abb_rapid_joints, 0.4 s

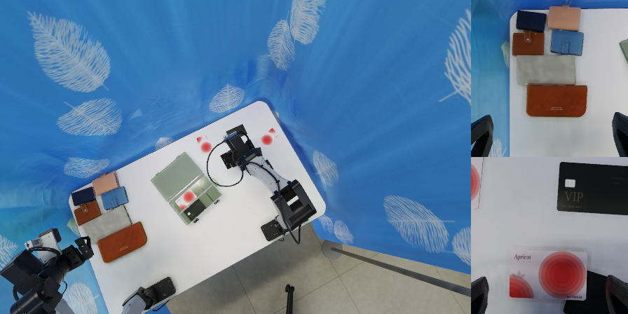R joints 8 95 54 -26 2 5, 361 -266 55, 40 2 -92, 4 -100 0, 96. L joints 13 76 99 -85 6 11, 268 356 321, 48 0 -88, 1 -100 0, 98. Camera 106 -144 1192, 20 -9 -97, -46 -89 -1
T_ROB_R: MoveAbsJ [7.9,95.0,54.1,-25.5,1.9,4.9], vmax, fine, tool0;
T_ROB_R: g_MoveTo 96.3;
T_ROB_L: MoveAbsJ [13.2,76.3,99.0,-85.0,6.1,11.3], vmax, fine, tool0;
T_ROB_L: g_MoveTo 98.2;

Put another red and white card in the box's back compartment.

T_ROB_R: MoveAbsJ [8.3,100.8,49.4,-17.1,3.2,6.5], vmax, fine, tool0;
T_ROB_R: g_MoveTo 97.8;
